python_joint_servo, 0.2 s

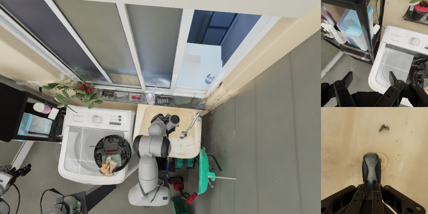R joints -14 50 -14 -119 43 165 -148, 438 -622 -139, 0 0 -100, 99 -13 0, 13. L joints 4 -63 6 -162 2 126 7, 350 384 385, 46 0 -89, -1 -100 -1, 88. Camera 261 -467 1496, 22 -5 -97, -23 -97 0
right.servo_j([-0.239, 0.878, -0.239, -2.084, 0.750, 2.881, -2.582])
right.gripper.move(0.013)
left.servo_j([0.072, -1.102, 0.102, -2.823, 0.038, 2.201, 0.126])
left.gripper.move(0.088)

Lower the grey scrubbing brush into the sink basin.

right.servo_j([-0.235, 0.867, -0.242, -2.094, 0.751, 2.875, -2.582])
right.gripper.move(0.000)
